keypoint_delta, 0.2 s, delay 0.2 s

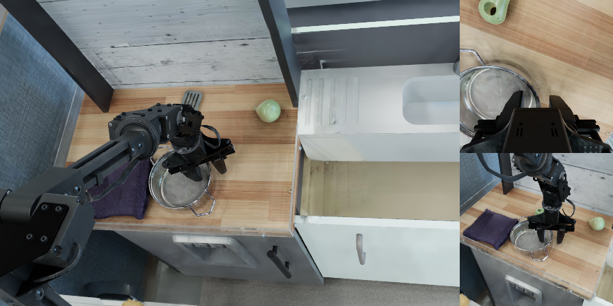R -218 660 306, 1 100 1, 97 -1 23, 30. Camera 686, -24 87 43, 96 27 0

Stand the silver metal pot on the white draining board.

R500503500529499506470500491
